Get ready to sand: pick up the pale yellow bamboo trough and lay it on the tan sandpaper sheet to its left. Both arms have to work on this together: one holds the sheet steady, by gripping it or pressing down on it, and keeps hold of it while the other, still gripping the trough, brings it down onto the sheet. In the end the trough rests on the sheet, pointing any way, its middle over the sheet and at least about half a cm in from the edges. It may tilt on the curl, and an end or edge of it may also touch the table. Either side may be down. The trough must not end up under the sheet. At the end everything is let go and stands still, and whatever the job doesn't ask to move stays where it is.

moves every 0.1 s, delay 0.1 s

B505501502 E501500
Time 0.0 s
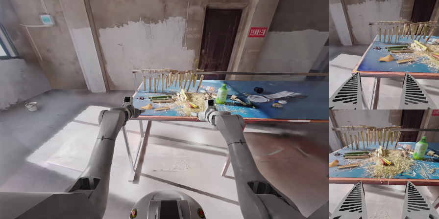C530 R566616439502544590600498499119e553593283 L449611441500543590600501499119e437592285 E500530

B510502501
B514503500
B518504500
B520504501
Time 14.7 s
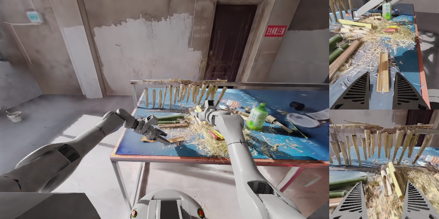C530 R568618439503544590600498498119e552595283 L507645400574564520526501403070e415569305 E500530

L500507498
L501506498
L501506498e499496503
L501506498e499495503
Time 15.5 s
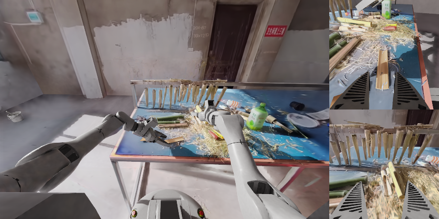C530 R568618439503544590600498498119e552595283 L506649400574564520526500403070e415568306 E500530

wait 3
L501500500500500500495
L501500500500500500495
L500500500500500500490
L500500500500500500490
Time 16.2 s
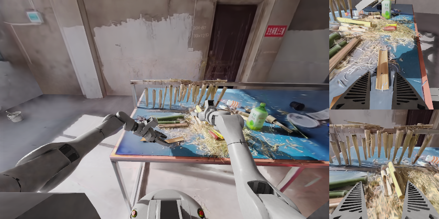C530 R568618439503544590600498498119e552595283 L506649400574564520526500403058e415568306 E500530

L500500500500500500490
L500500500500500500490
L500500500500500500490
L500500500500500500490
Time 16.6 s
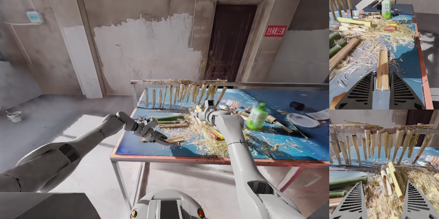C530 R568618439503544590600498498119e552595283 L506649400574564520526500403044e415568306 E500530

L500500500500500500490
L500500500500500500490
L500500500500500500490
L500500500500500500490
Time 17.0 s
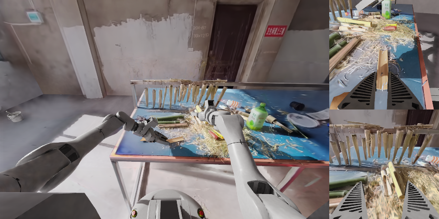C530 R568618439503544590600498498119e552595283 L506649400574564520526500403032e415568306 E500530

L500500500500500500490
L500500500500500500495
L500500500500500500495
L500500499500500500495
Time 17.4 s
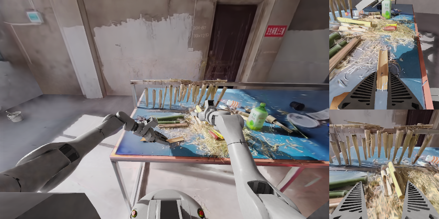C530 R568618439503544590600498498119e552595283 L506649400574564520526500403031e415568306 E500530

L500500499500500500505
hold
hold
hold
R491501493499497500460 L499493500
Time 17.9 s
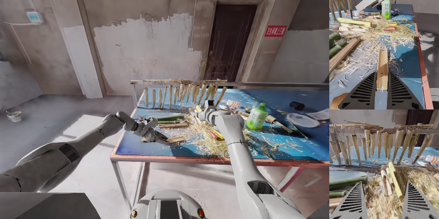C530 R568618439503544590600498498119e553595282 L507649400574564520526501403032e415568306 E500530

R482503486498495500460 L498486500
R473507479497492499460 L494481500500495500500
R470508476497491499460 L489479501500490500500
R471509476497491499460 L487483498499489501500
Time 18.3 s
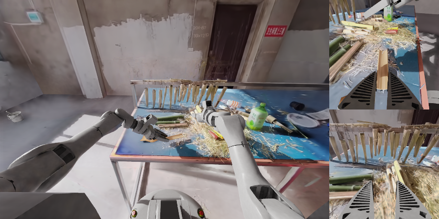C530 R557618432494547588600497509035e554597279 L504640401572564527534501406032e410568302 E500530

R482507484498495500460 L492492496499493501500
R482507484497495500472 L489494497500493500500
R474507480497492499492 L483490498500490500500
R469508476497491499500 L480490497499488500500
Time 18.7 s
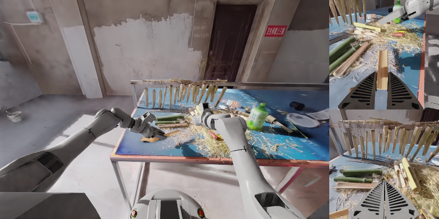C530 R549620427487549586599497517000e556599275 L500636401569564535544501410032e406571296 E500530

R482507484498495499500 L489496496499493500500
R481507484497495500500 L488499496499493500500
R474508480497492500500 L481494499500489500500
R469508477497491499500 L478495497499488500500
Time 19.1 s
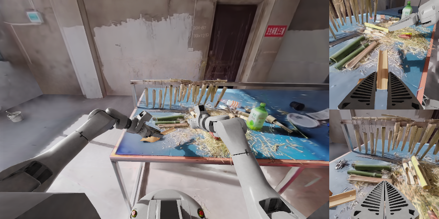C530 R539622420480552583597497526000e557600272 L493633401564563544556501417032e403573289 E500530

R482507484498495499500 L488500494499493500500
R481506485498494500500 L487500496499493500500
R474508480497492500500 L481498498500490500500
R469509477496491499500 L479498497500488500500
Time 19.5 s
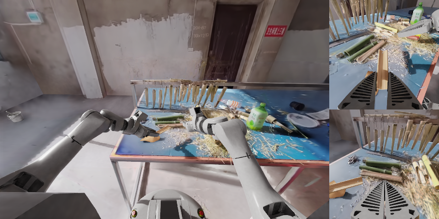C530 R529624412471555579593497536000e559601270 L484631401556564553568501427025e401577282 E500530

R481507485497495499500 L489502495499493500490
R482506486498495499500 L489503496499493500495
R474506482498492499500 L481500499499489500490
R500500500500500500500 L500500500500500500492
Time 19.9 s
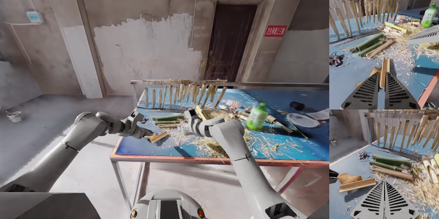C530 R520626407466557575590497544000e560601269 L478631401549564559576501435015e401580278 E500530

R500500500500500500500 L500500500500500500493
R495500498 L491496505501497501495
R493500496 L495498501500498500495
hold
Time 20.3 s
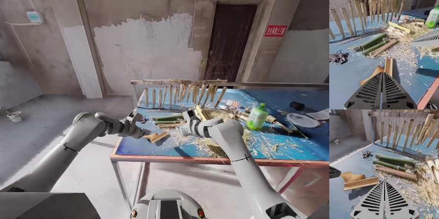C530 R521626408466557575590496543000e561601269 L478631401549564559576502435000e402580277 E500530

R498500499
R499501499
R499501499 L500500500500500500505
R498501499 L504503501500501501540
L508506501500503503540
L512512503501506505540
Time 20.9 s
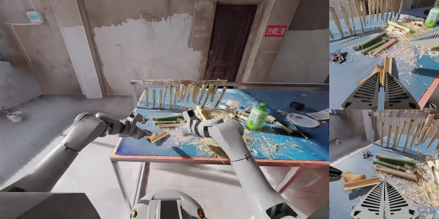C530 R520626407466557575590496544000e561601269 L481634400549566557574503433040e402580279 E500530

L512516505501507506529
L505509505501504504519
L501507505502503503507
L501513503501503503500
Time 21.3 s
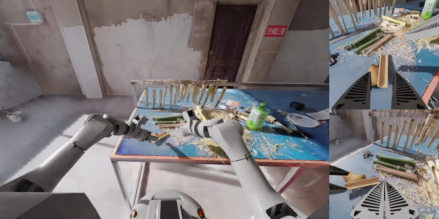C530 R520626407466557575590496544000e561601269 L484639401549568554570507429062e403578282 E500530

L502514502501503503500
L500507504
L500506502
L500506502
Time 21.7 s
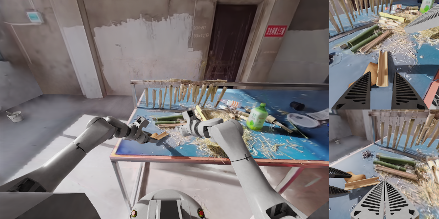C530 R520626407466557575590497544000e561601269 L484643401549569553568508427062e403578283 E500530

L500508501
L500506500
L500506500
L500507501
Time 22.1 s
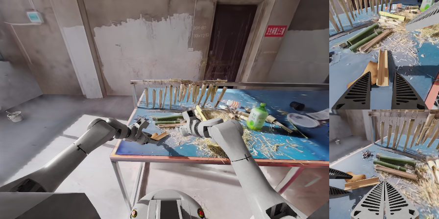C530 R520626407466557575590497544000e561601269 L484645401549569553568508427062e403579283 E500530

L500506501
L500505500
L500505500
L500504500
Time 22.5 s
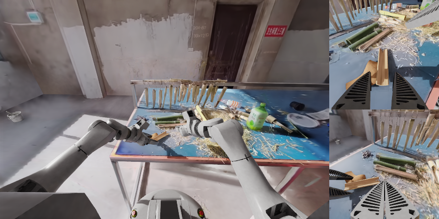C530 R520626407466557575590497544000e561601269 L484647401549569553568508427062e404579283 E500530

hold
hold
hold
hold
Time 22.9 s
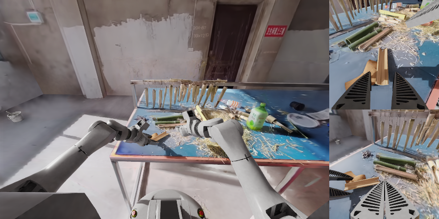C530 R520626407466557575590497544000e561601269 L484647401549569554568509427063e404579283 E500530

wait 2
L500500501500500500495
L501501501500500500495
L501500501500500500490
L501499501500500500490
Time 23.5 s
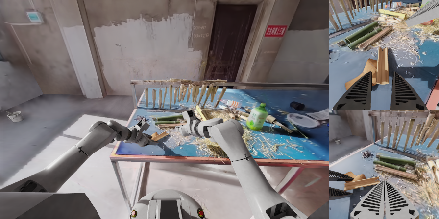C530 R520626407466557575590497544000e561601269 L485648401549569553568509427054e404579283 E500530

L500498501500500500490
L500498501500500500490
L500499500500500500490
L500500500500500500490
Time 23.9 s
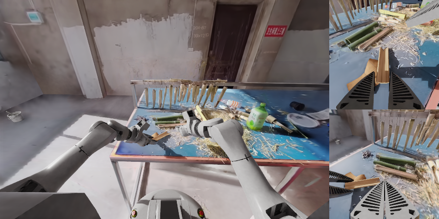C530 R520626407466557575590497544000e561601269 L485648402549569554568509427038e404579283 E500530

L500500500500500500490
L500500500500500500490
L500500500500500500495
L500496500500500500495
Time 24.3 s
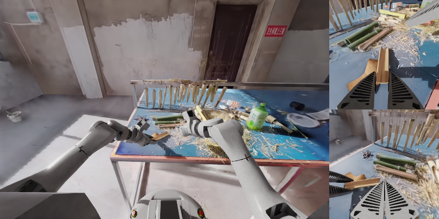C530 R520626407466557575590497544000e561601269 L485648402549569554568509427036e404579283 E500530

L500493500500500500495
L500487500500500500505
L500482501
L500481501
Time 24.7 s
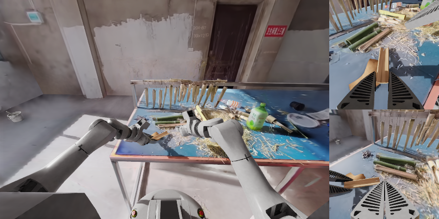C530 R520626407466557575590497544000e561601269 L485643401549569553568509427036e403578284 E500530

L500482501
L500489501
L500495501
L500498500
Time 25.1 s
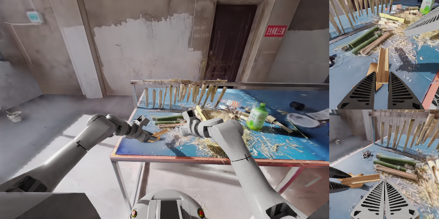C530 R520626407466557575590497544000e561601269 L485640402549569554568509427036e403578284 E500530

L500498500
L500498500
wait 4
R493502498499498500500 L498495500
R486503496499496500500 L495491500
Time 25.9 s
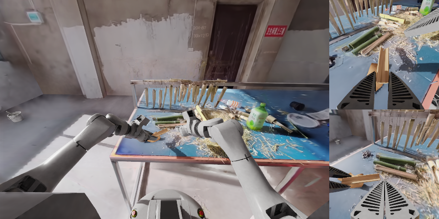C530 R519627407465557574590497544000e561601269 L485639401549569553568509427036e403578283 E500530

R476506493498493499500 L488489498500493499500
R469508492498491499500 L483487497500485497500
R482505497499494499500 L493497493498490498500
R482505499499494499500 L493503490498490498500
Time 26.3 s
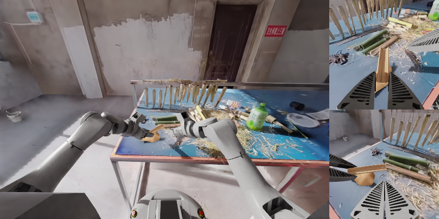C530 R509630404459560569585497553000e562600272 L479634401543568559577507436036e404581279 E500530

R472507496499492500500 L483500493499485497500
R481504498499494500500 L491503491499490498500
R482506500499494499500 L494509490498490498500
R473510499498492499500 L484509493499485497500
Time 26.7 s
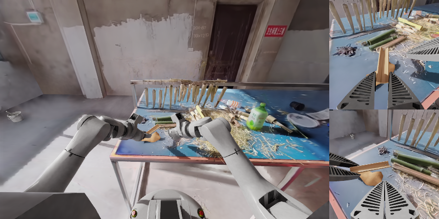C530 R500633403453562563579498561000e562599275 L473634400534567566586505450036e409588273 E500530

R481505500499494500500 L489508493499489498500e512513484
R482506504500494500500 L494514492499491498500e511511485
R475512503499492500500 L489517495500489498500
R482509503499494500500 L494514496499492498500
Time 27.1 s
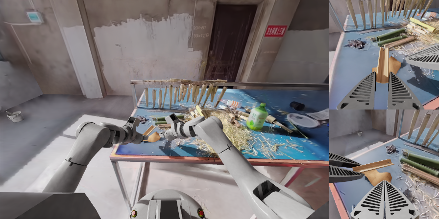C530 R490638402447564556572500569000e562597279 L468638398525566570594501465036e414593268 E500530

R487508506500496500500 L498510497499497499500
R485512505500496500500 L497509499
R486512505499497500500 L496509500
R490507504 L497507500
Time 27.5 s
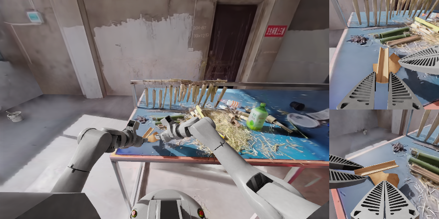C530 R485643404444565552569500573000e560596283 L468641397525567570594500467036e416595265 E500530

R493506503 L498505500
R496508503 L499504500e493496500
R499508504 L500503500e492496500
R499506503 L499502500
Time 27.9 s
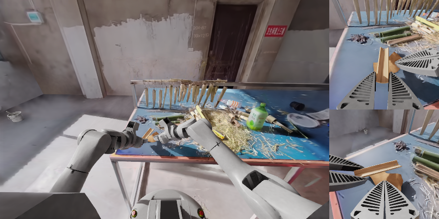C530 R483646404444565552568501573000e559595284 L467642397524567570595500467036e415595265 E500530

R500503503
R501503502 L501502501
R501505502 L500502501
R501505502 L499502500
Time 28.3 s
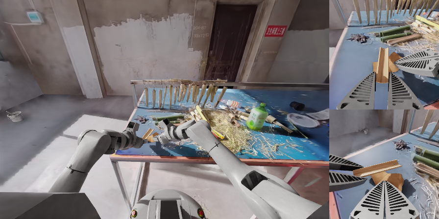C530 R482648405444564552568501573000e558595283 L468643397524567570595500467036e414594265 E500530

R501505501
R502505500 Le492496500
R502505500 L499502499e493496500
R502504500 L498501500
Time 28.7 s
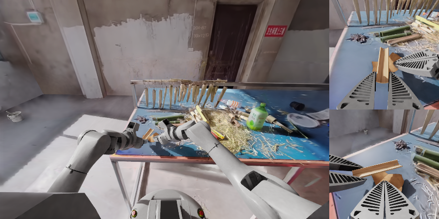C530 R482648405443564552568501573000e558595283 L467643397524567570594500467036e413594265 E500530

R502504500
R503504499
R503504499
R502504499
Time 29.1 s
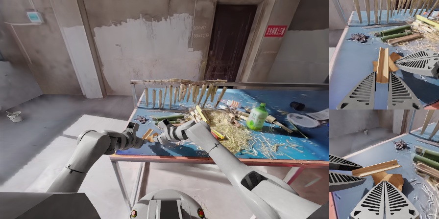C530 R482648405443564552568501573000e558595283 L467643397524567570595500467036e413593265 E500530

R502504499
R503504499
R503504499
R502504499 L500504500
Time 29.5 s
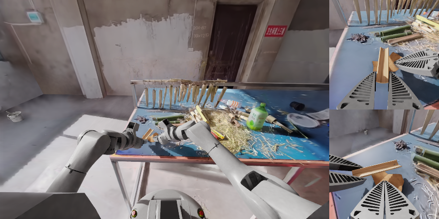C530 R482648405443564552568501573000e558595283 L467643397524567570595500467036e413593265 E500530

R502504499 L499508501
R503504499 L498510500
R503504499 L499508499
R503504499 L499507499
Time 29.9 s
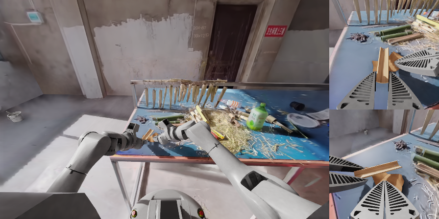C530 R482648405443564552568501573000e558595283 L467646398524567571595500467036e412593265 E500530

R502504499 L499508499
R502504499 L498508498e493496499
R503504499 L498508498e492496499
R503504499 L497507499
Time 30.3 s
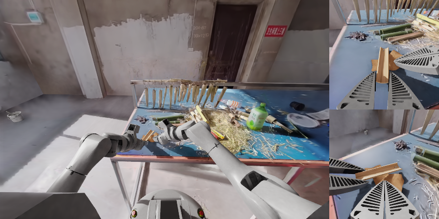C530 R482648405443564552568501573000e558595283 L467648398524567571595500467036e411592265 E500530

R502504499 L499505498
R502504499 L500503498
R503504499 L500502498
R503504499 L500502498
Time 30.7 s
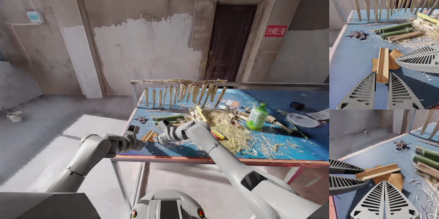C530 R482648405443564552568501573000e558595283 L467648398524567571595500467036e411592265 E500530

R502504499 L500502498
R502504499 L500502498
R503504499 L500502499
R503504499
R502504499
R502504499
R503504499
R503504499 L500500500500500501520
R502504499 L500500500500500501520
